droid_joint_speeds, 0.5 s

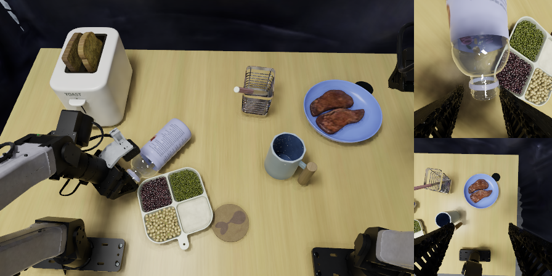R joints -13 78 98 -85 -6 -13, 275 -354 302, 42 2 -91, 1 -100 -2, 94. L joints -2 66 26 -40 25 36, 173 230 34, 14 -44 -89, -67 -70 24, 63. Camera -88 2 713, 50 4 -87, 5 -100 -2

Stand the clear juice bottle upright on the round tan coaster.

[0.00, 0.00, 0.00, 0.00, 0.00, 0.00, 0.00, 0.00, -0.02, -0.01, 0.01, 0.00, -0.01, 0.32]
